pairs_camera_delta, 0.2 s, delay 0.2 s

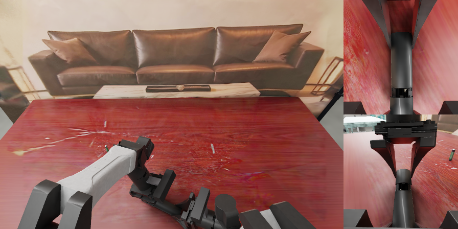R 15 340 652, -88 -11 47, 43 -62 66, 33. L -91 287 674, 34 77 54, -43 64 -64, 33. Camera 703, 0 -73 -69

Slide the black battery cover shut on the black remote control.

R: position x=+2 y=+15 z=+4 rotation rx=-3.3 ry=+1.2 rz=-0.6 grip=-13 | L: position x=+2 y=-2 z=+0 rotation rx=-0.2 ry=-1.4 rz=+1.6 grip=-6
